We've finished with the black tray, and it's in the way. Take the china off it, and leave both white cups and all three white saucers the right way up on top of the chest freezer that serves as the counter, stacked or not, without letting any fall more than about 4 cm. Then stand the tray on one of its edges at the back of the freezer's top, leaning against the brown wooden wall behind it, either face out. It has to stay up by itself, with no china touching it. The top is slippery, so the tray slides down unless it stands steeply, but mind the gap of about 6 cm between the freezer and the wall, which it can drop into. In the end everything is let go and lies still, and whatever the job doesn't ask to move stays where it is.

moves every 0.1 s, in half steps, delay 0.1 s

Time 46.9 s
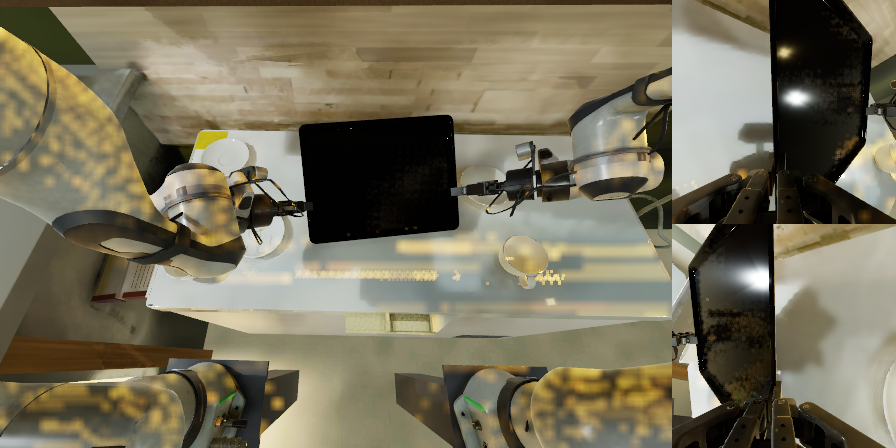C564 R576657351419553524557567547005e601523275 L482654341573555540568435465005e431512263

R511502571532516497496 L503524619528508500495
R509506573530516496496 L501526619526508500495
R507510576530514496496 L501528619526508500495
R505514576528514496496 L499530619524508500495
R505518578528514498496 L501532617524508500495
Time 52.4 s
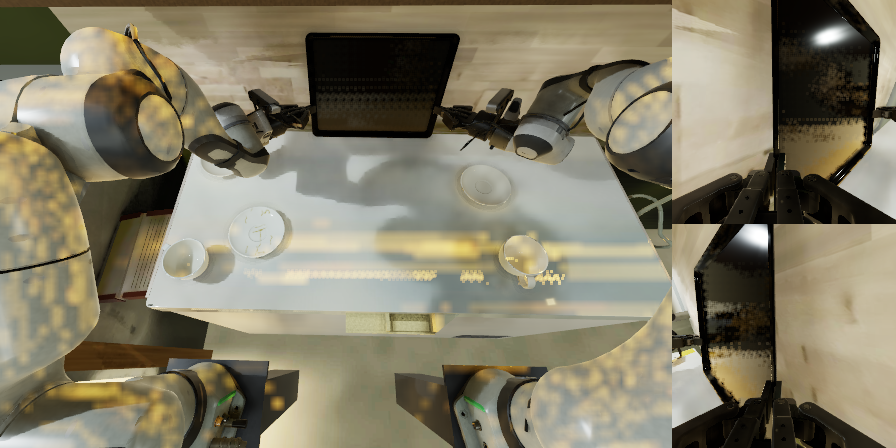C564 R576654426424514563565519574005e608561301 L481656429579515560562481424005e428558307

R500530500 L499520496
R500530500 L499520496
R500522500495504497517 L500512498496498503517
R502512498495504497517 L500504498496498503517
R514510488495504497517 L488502490496498503517
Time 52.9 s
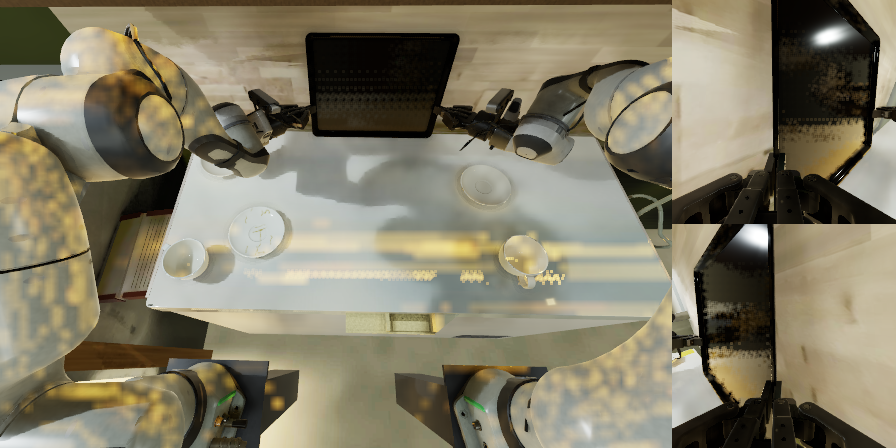C564 R576654426424515563565519574010e608561301 L481656429578515560562481424010e428558307

R527504478498504498507 L476502477496500503507
R550496458498504498508 L455498456496500503508
R566488440498504500508 L438490436496500501508
R554484441498502500508 L446488437496502501508
R549462422498500500528 L447464415498502500528
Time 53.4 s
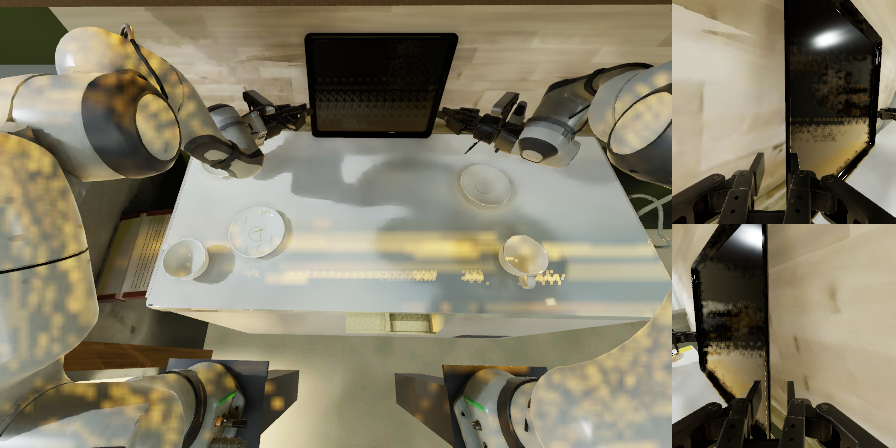C564 R582656424425516564566519573029e609560300 L475656428577515561563481425029e427556307

R540442403498500498527 L456444393498504502527
R531424384497498496540 L465424372499506504540
R525412369497498496540 L469412357499506504540
R514428389497496496533 L482428375499508506534
R503452413497496496520 L495452398497508507522
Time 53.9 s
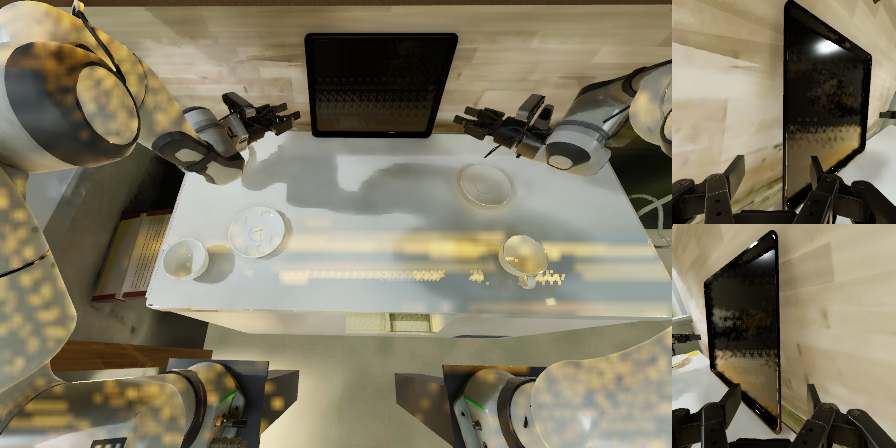C564 R590647413426514566567519572074e612551295 L466648419576514563565480426072e422546302

R493476438497496496507 L505476422497508507509
R489494455497496496500 L509494438499510506500
R488500463497496496500 L509502448499510506500
R491500467 L509502452499508506500
R493498469 L509500454499508504500
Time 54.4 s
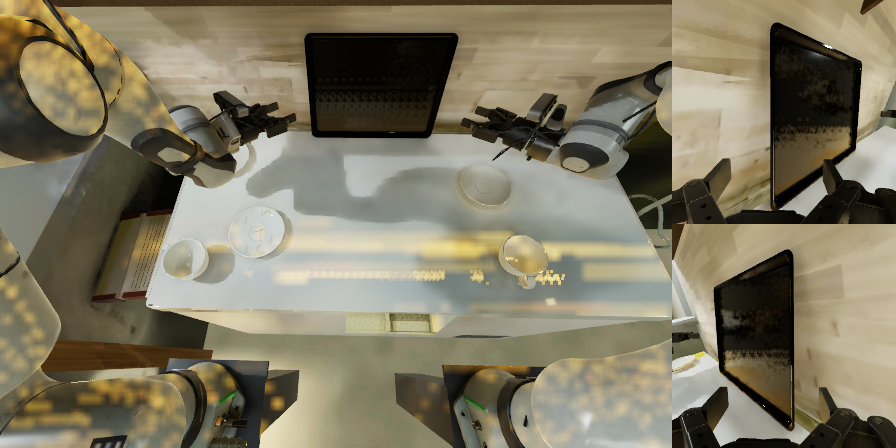C564 R591643407426514566567520572088e612544290 L465643413576514563565479427088e422539297

R494496471 L510500456499508504500
R494496471 L508500456501508504500
R494494473 L508500456501508504500
R497492480 L508498456501508504500
R500492488 L508498456501508504500
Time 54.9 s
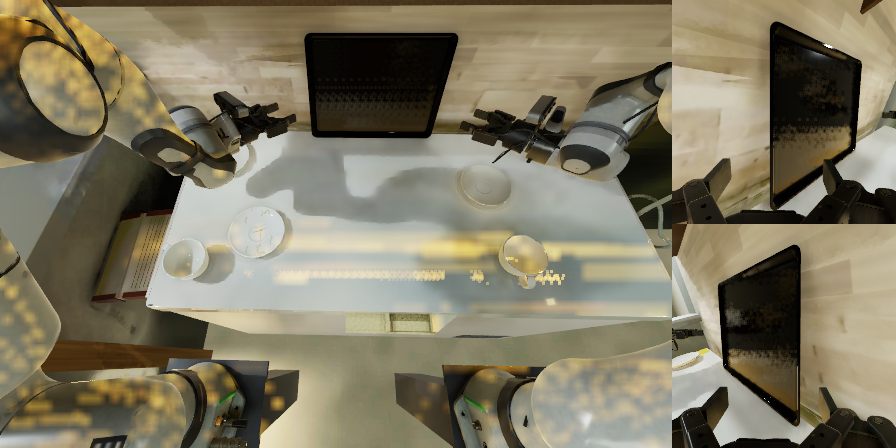C564 R590643405425516564566519572088e612543290 L465643413576515563565479427088e422539297

R501496494 L508498456501508504500
R501498496 L508498456499508504500
R504500497 L508498456499508504500
L506498461499508504500
L505496465501508504500
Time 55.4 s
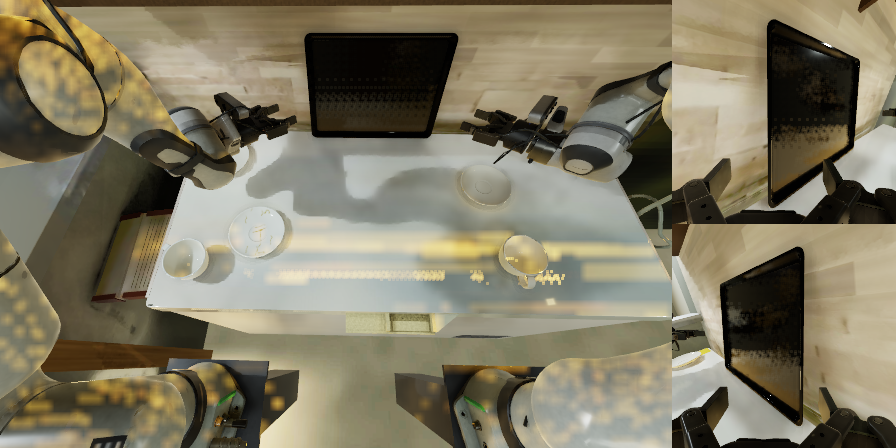C564 R590643404425516564566519573088e612541289 L465644412576515563564480426088e422539297

L505494465501506504500
L505494467501506504500
L503496467498506502500
L503496467498506502500
L503496467498506502500
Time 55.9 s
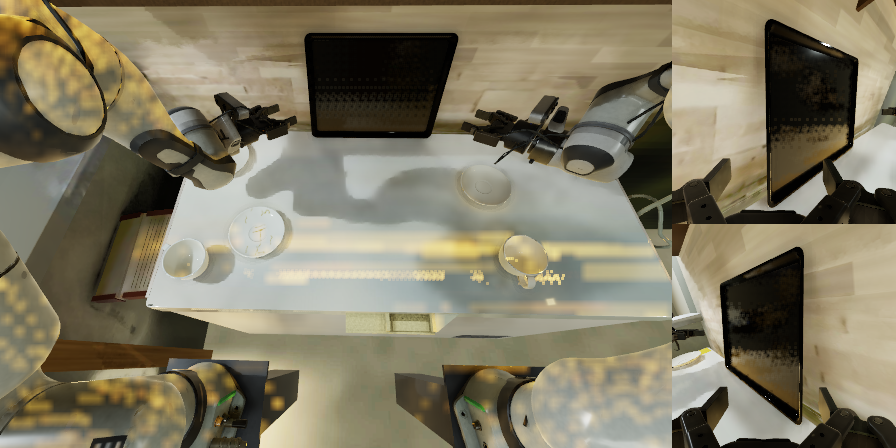C564 R590643404425516564566519573088e612541289 L466644412577515562564480426088e422538297

L503496467498506502500
L503496467498506502500
L503496467498506502500
L504494471
L503492479
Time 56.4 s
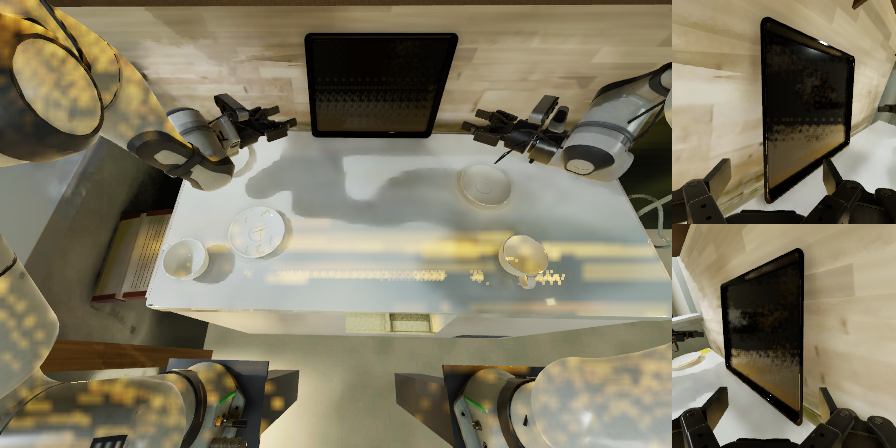C564 R590642404425516564566519573088e612541289 L466644410578516561563480425088e422538296

L504494487
L505496493
L506500497
L504500499
hold
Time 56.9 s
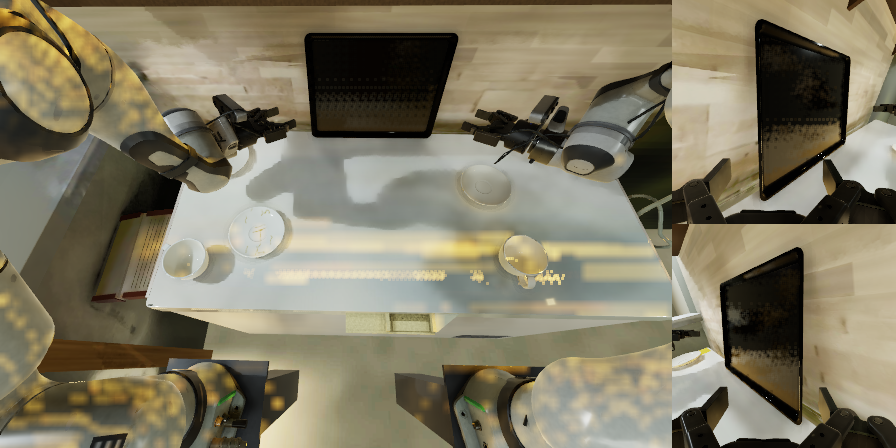C564 R590643404425516564566519572088e612541289 L466643407578516560563480425088e421536295

hold
hold
hold
hold
hold
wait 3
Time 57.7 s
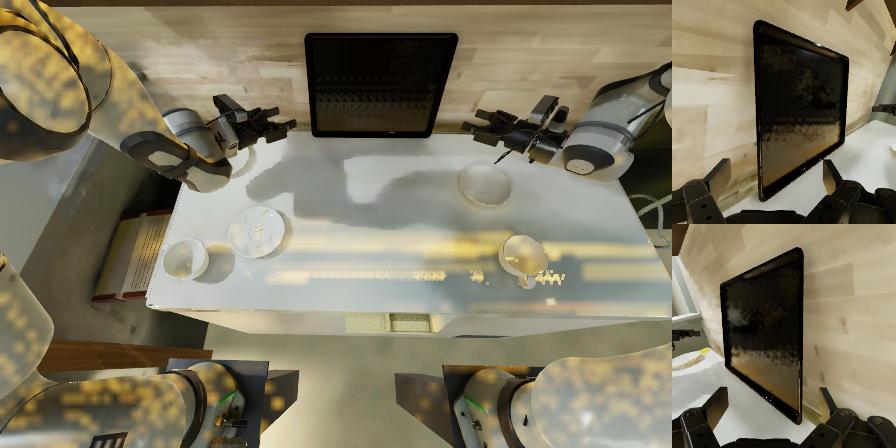C564 R590643404425516564566519572088e612541289 L466643407578516560562480424088e421536295

hold
hold
hold
